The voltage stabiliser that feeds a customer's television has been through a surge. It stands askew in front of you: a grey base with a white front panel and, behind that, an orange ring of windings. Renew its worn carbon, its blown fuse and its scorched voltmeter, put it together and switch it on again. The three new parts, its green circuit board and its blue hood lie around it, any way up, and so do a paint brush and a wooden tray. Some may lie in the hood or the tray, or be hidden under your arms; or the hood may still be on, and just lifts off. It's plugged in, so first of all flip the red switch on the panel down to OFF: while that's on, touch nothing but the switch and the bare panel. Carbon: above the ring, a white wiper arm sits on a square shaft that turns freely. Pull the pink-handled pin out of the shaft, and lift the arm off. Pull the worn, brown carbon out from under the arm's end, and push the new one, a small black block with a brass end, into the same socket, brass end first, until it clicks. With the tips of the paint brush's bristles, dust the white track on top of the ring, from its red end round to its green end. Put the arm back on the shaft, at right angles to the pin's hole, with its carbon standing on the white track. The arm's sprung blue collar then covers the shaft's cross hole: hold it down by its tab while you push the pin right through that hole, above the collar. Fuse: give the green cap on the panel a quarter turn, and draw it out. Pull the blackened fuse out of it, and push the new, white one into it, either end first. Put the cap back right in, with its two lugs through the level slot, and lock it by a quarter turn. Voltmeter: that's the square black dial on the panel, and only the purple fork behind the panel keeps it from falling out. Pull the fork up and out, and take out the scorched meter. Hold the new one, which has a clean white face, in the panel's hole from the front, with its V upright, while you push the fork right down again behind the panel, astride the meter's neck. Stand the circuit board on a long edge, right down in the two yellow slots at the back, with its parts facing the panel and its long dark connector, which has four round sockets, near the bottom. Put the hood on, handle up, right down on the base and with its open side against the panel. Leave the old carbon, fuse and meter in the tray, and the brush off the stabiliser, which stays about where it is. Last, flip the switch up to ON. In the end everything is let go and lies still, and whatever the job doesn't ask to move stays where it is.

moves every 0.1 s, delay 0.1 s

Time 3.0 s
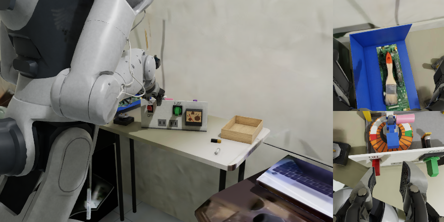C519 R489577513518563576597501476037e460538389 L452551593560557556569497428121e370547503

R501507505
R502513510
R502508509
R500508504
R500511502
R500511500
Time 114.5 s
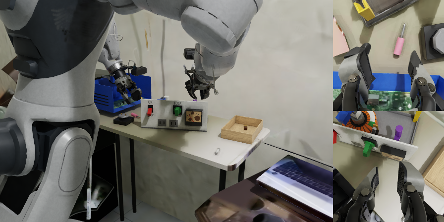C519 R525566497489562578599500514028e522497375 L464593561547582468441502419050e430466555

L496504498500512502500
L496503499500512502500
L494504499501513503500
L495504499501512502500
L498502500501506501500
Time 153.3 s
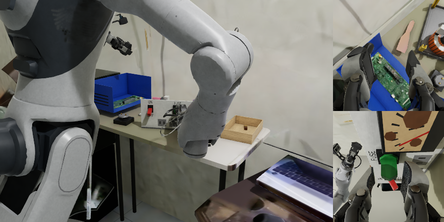C519 R510587510483500599500600500040e529523403 L459542588581557516519499402043e337475560

R499500507
R500499506
R501499503e495504496
Re495503495
R500501499500500500460
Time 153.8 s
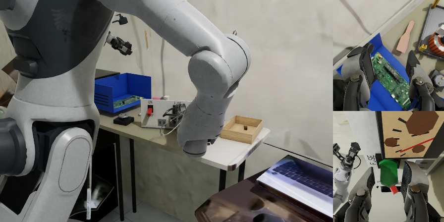C519 R510586513483499599501600502040e528524403 L459542588581557516519499402043e337475560

R498501499500500500460
R499500499500500500473
R499500499500500500475
R499500499500500500475
R499500499500500500475
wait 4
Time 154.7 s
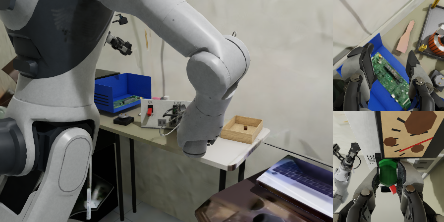C519 R510587512483499599501600501025e527524403 L459542588581557516519499402043e337475560

R499501499498500493490
R499501500497500486490
R500501499497500483490
R500501499497500483490
R500502499496500483490
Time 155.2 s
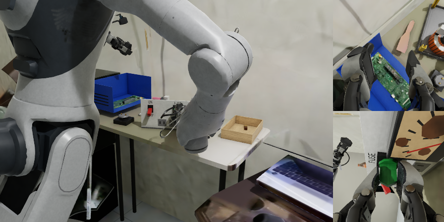C519 R510587513484506598524597498025e528522400 L459542588581557516519499402043e337475560

R500502499496501483490
R500502499497501482490
R500502499497500482490
R500502499496500483490
R501502499496500483490
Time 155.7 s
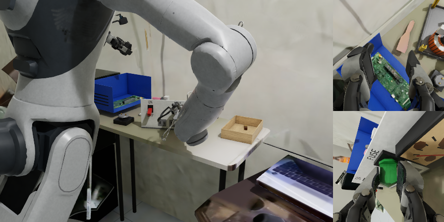C519 R510587512488516598553584493025e529519398 L459542588581557516519499402043e337475560

R501502499496500482490
R501502499497501482490
R501502499497501483490
R501502499496501483490
R502502499496501482490
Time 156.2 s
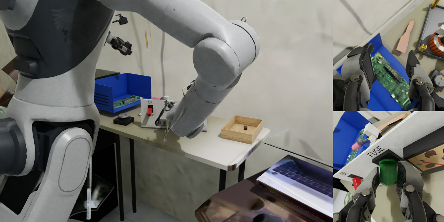C519 R510587512495524597577563489025e530517397 L459542588581557516519499402043e337475560

R502502499496500483490
R502503499496500483490
R502503499496501482490
R502503499497501482490
R502503499497501483490
